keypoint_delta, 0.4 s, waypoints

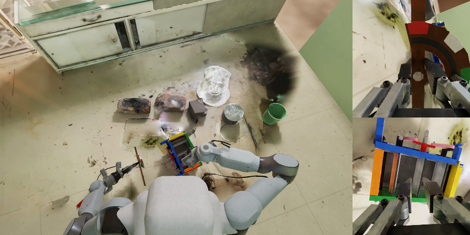R 87 1241 278, -26 95 16, -61 -29 74, 19. L -251 1395 263, 74 32 59, 46 -88 -9, 20. Camera 1509, 2 91 41, 100 -2 0

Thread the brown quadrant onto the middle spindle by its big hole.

R500500500502501496497499503 L560512508497476505517452506
